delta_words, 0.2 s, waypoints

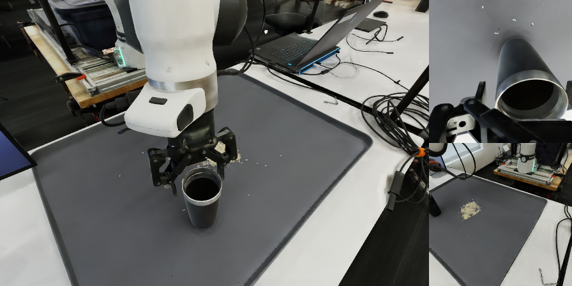R -23 340 216, 7 99 -15, 92 0 40, 88. Camera 463, 1 72 69, 100 -2 0

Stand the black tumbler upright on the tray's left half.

R right 5 down 3 near 6 tipnear 2 tipright 1
